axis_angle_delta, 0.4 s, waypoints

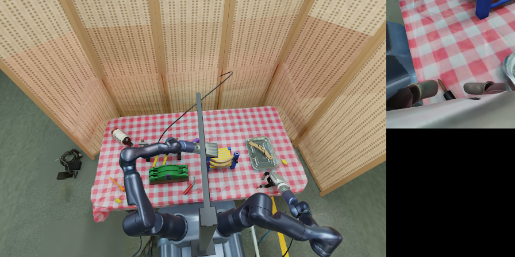R 246 -409 59, 14 71 -69, 93 -33 -14, 34, tips -11 91 121, -27 119 149, -30 76 98, -43 78 82, -58 81 72. L 372 -76 206, -1 13 -99, 6 -99 -13, 26, tips -3 91 117, 15 113 147, 17 78 90, 32 83 76, 51 85 69. Camera -151 23 1282, 56 -2 -83, -7 -100 -2

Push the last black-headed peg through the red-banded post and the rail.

right position: -0.8 -1.5 -1.3; rotation: -0.63 -0.57 0.53 6.2; gripper: 4.0; thumb: 0.0 0.0 -0.1; index: 0.0 -0.1 0.0; little: 0.0 0.0 0.0
left position: -0.2 0.0 -0.2; rotation: 0.64 0.30 -0.71 0.4; gripper: 0.0; thumb: 0.0 0.0 0.0; index: 0.0 0.0 0.0
